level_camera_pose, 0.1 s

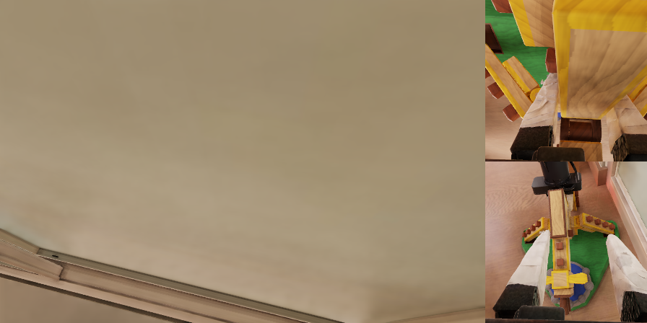R -1 636 284, 85 42 -31, -41 17 -90, 46. L 208 839 246, -21 97 9, -38 0 -92, 31. Camera 952, 0 89 46, 100 0 0
R500659321585542469459517410046 L552710312479597509462500408031

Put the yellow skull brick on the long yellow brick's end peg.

L552711312480598509461501408000
